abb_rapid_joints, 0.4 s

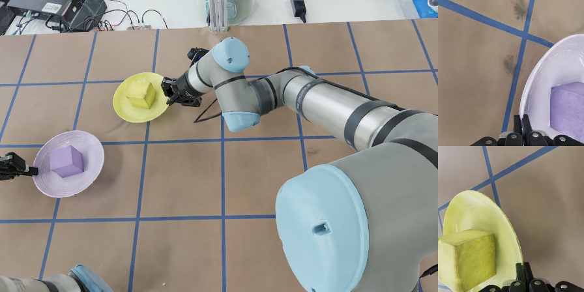R joints 110 -48 85 -152 -60 41, 643 147 86, 16 60 -78, -20 -76 -62, 3. L joints -39 -99 -120 -70 65 40, 429 515 85, 13 -50 -86, 22 -83 52, 4. Camera 171 -21 795, 41 3 -91, -1 -100 -4
T_ROB_R: MoveAbsJ [109.6,-48.4,85.4,-152.0,-60.2,41.0], vmax, fine, tool0;
T_ROB_R: g_MoveTo 3.2;
T_ROB_L: MoveAbsJ [-38.8,-98.8,-120.4,-70.0,65.0,40.1], vmax, fine, tool0;
T_ROB_L: g_MoveTo 4.3;

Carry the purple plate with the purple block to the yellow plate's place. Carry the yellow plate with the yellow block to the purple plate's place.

T_ROB_R: MoveAbsJ [119.6,-33.6,61.0,-147.0,-64.7,51.0], vmax, fine, tool0;
T_ROB_R: g_MoveTo 0.0;
T_ROB_L: MoveAbsJ [-38.9,-98.8,-120.3,-70.0,65.0,40.1], vmax, fine, tool0;
T_ROB_L: g_MoveTo 0.0;
